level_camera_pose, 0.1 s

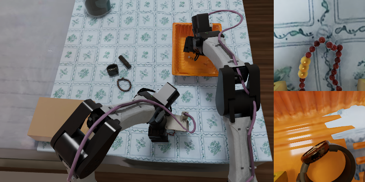R 217 817 622, 14 84 52, 97 0 -25, 69. L 49 829 264, 26 97 -2, -9 0 -100, 61. Camera 842, -5 89 46, 100 6 0
R554704406514584552597500475069 L512707316526597498491500400061

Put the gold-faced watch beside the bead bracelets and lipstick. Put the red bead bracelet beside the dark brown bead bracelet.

R556707407515583553596499474069 L512708316525597498491501400060
